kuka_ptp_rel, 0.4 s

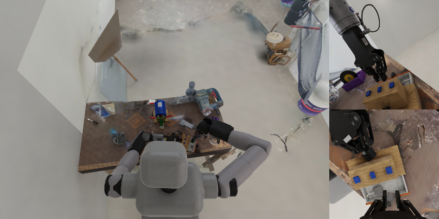R joints 70 53 -97 -104 77 63 -4, 368 -175 60, 7 11 -99, 79 -61 -1, 16. L joints -22 11 37 -49 10 -50 -52, 381 -86 38, 0 -97 -22, -84 12 -53, 0. Camera -120 -3 1292, 52 3 -85, 1 -100 -3

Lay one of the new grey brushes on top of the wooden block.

R: PTP_REL {A1 18.10, A2 -4.18, A3 -18.64, A4 1.15, A5 -32.89, A6 -19.93, A7 38.04}
R: GRIP(11.9)
